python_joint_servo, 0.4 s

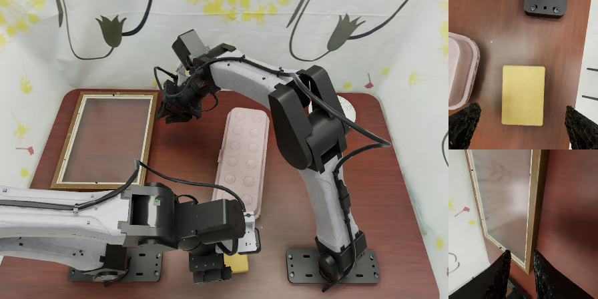R joints 38 125 101 -40 -36 44, 340 156 102, -8 67 -73, 1 -74 -68, 26. L joints -85 61 40 -45 0 -1, 19 1 97, 3 -41 -91, -100 -8 0, 87. Camera -119 3 732, 50 0 -86, 1 -100 1
right.servo_j([0.667, 2.185, 1.771, -0.707, -0.622, 0.763])
right.gripper.move(0.026)
left.servo_j([-1.483, 1.059, 0.692, -0.781, 0.003, -0.009])
left.gripper.move(0.087)

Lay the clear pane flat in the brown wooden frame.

finish()
